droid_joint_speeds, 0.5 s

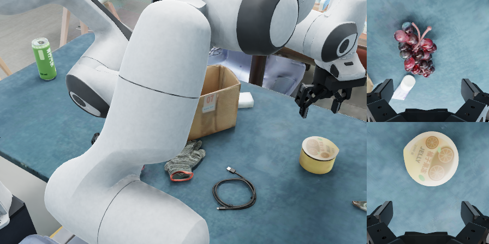R joints 2 31 -12 -98 7 129 75, 661 -352 135, 0 0 -100, -73 68 0, 85. L joints -47 -4 -7 -153 38 127 -5, 281 26 121, 27 47 -84, -85 52 2, 85. Camera -240 -511 796, 64 43 -64, 55 -83 0

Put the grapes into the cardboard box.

[-0.01, 0.00, 0.00, 0.00, 0.00, 0.00, 0.00, 0.00, -0.02, 0.00, 0.02, 0.00, 0.01, 0.00, 0.00, 0.00]
